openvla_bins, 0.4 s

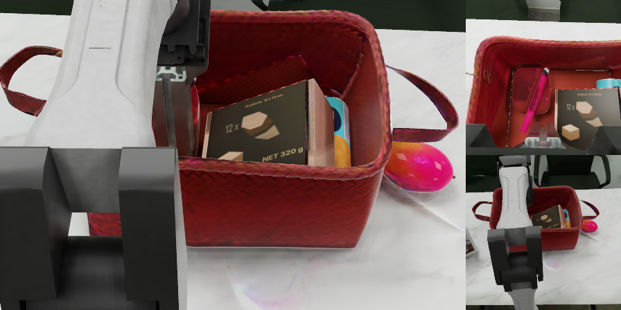R -68 -83 722, 2 11 99, 100 3 -3, 37. Camera 711, 0 -65 -76

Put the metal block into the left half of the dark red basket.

126 144 141 126 129 128 0
